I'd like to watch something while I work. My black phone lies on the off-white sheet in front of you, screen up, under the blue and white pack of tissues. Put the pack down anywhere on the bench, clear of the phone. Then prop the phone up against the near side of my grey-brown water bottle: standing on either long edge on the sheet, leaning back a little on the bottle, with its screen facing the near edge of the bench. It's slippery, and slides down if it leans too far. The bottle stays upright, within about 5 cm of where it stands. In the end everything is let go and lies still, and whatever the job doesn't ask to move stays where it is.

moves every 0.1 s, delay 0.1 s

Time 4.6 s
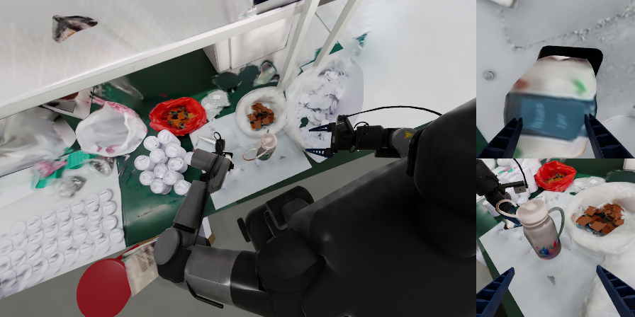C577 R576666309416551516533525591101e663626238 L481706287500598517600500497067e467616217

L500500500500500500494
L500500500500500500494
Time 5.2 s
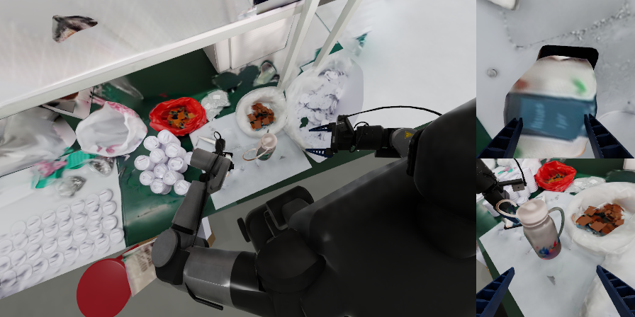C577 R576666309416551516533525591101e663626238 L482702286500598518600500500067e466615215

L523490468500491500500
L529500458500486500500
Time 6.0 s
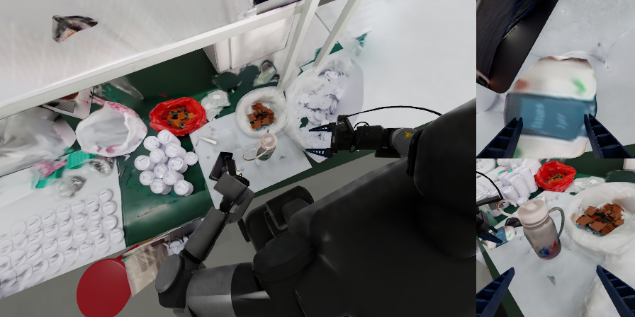C577 R576666309416551516533525591101e663626238 L498707264496598517597500523067e470618199

L502505498500500500535
L501502499500500500535
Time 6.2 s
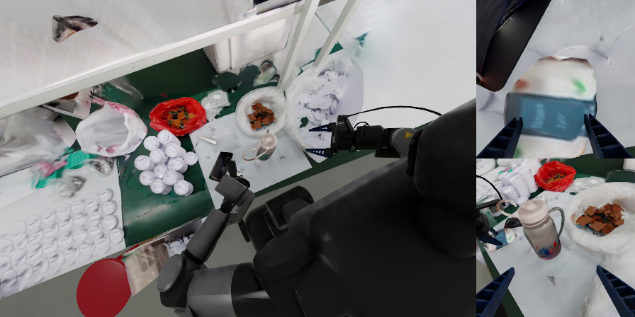C577 R576666309416551516533525591101e663626238 L499708263496598517597500523077e470618199

L500501500500500500523
L500501499500500500506
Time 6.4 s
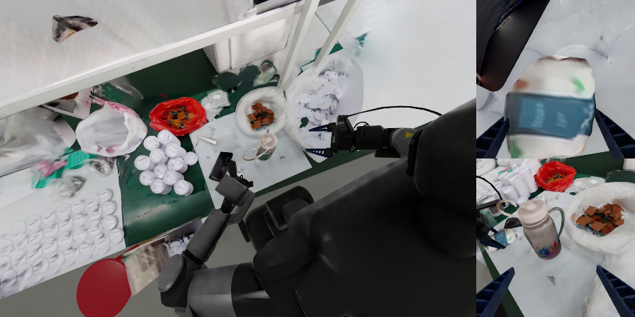C577 R576666309416551516533525591101e663626238 L499708263496598517597500523100e470619199

hold
hold
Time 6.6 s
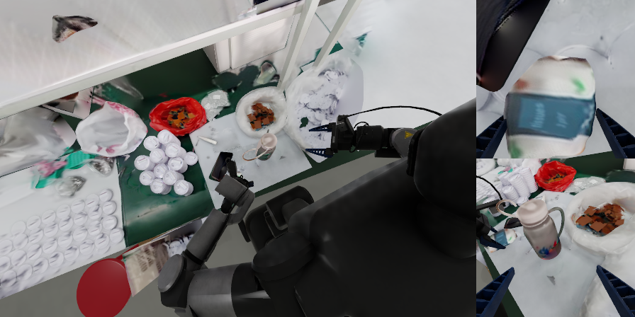C577 R576666309416551516533525591101e663626238 L499708263496598517597500523100e470618199

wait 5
L500491500
L500483500
L495474508500504500500
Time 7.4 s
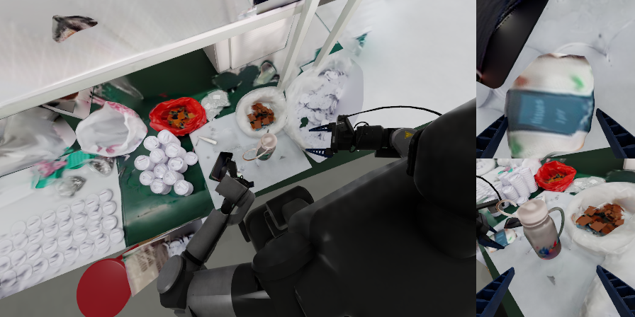C577 R576666309416551516533525591101e663626238 L499705263496598517597500523100e469617199

L490469514500508500500
L480477527501516501496
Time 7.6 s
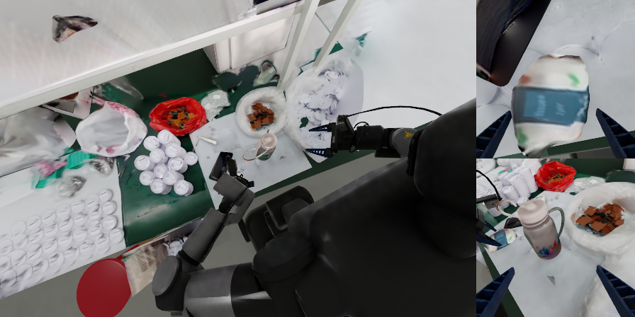C577 R576666309416551516533525591101e663626238 L498699265498599517598499517100e467614201

L475489534501522501500
L471494538501522501494
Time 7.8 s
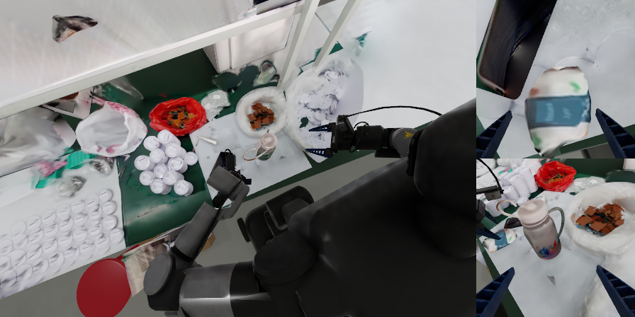C577 R576666309416551516533525591101e663626238 L493697271501599517600499500097e464611205

L472494538501522500500
L475494534501519500495
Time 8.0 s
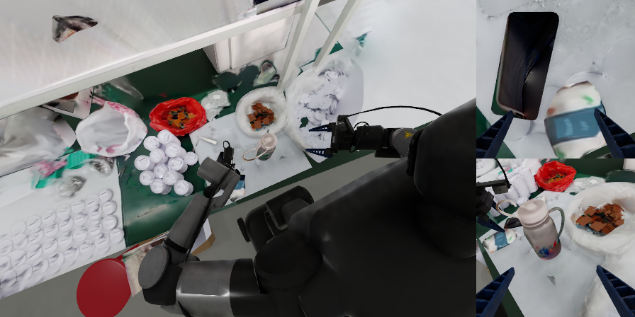C577 R576666309416551516533525591101e663626238 L487696279504598517598499482094e462609210

L478495530501517501500
L486497520500512500500
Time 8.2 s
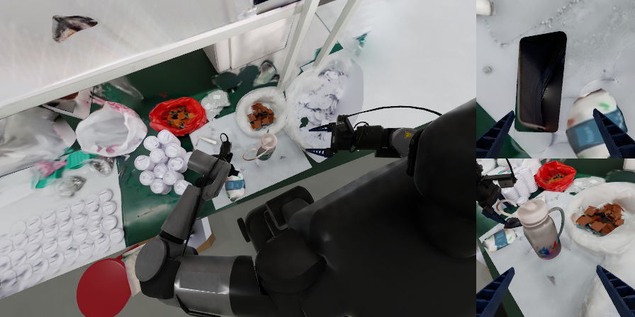C577 R576666309416551516533525591101e663626238 L483695284505598517595500469092e461607215

L492497513500506500500
L497499507
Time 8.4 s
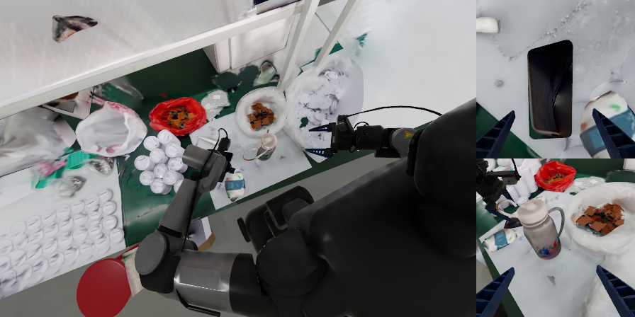C577 R576666309416551516533525591101e663626238 L481695287506598516594500465092e461607217

L500499503
hold
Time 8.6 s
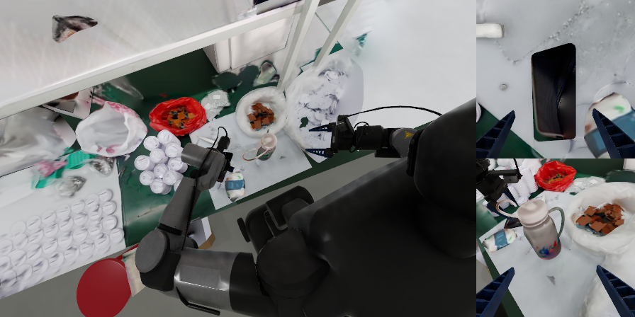C577 R576666309416551516533525591101e663626238 L480695288506598517593500464092e461607218

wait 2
L500510500
L499521500
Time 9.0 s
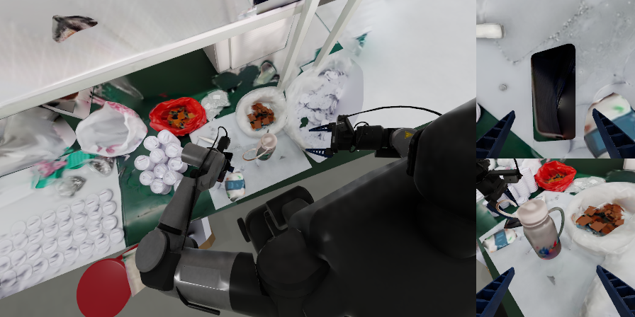C577 R576666309416551516533525591101e663626238 L480696288506598517593500464092e462608218

L500530498
L500532498
